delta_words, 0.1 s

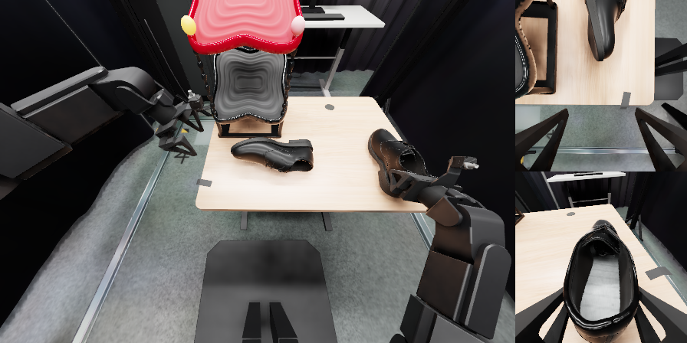R 447 383 215, 15 46 88, 98 4 -19, 73. L -187 324 306, 43 90 -3, 2 -4 -100, 99. Base. Camera 449, 0 86 51, 100 0 0

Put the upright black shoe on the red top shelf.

R left 8 up 42 away 6 ccw 5 tipleft 1 close 40 L right 0 open 1 B500500500
